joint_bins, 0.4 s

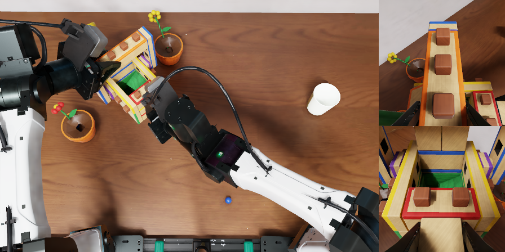R joints 54 91 63 3 9 3, 321 117 239, 67 61 -43, 68 -73 2, 32. L joints 11 83 83 -48 49 40, 375 196 330, 59 -64 -50, -74 -67 -2, 31. Camera 24 31 901, 34 0 -94, 0 -100 0

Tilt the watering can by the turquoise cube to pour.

127 130 140 118 127 128 86 128 128 128 129 127 128 0
